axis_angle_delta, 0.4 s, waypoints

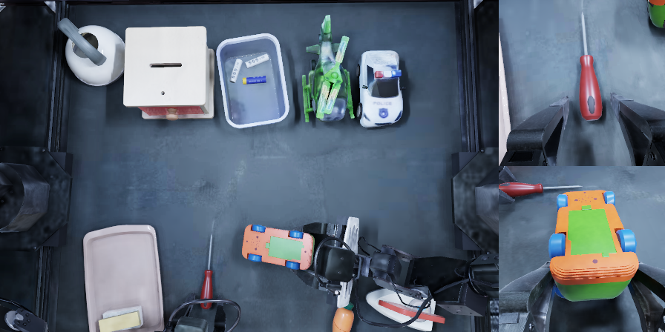R -91 -72 47, 14 82 -56, 99 -17 1, 60. L -197 99 16, 69 -5 -73, -7 -100 0, 45. Camera -11 -10 749, 11 4 -99, 1 -100 -4

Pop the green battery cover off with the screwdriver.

right position: 0.0 0.0 0.0; gripper: 1.9
left position: 0.5 -0.1 -0.2; rotation: -0.58 0.77 0.27 0.4; gripper: 4.0
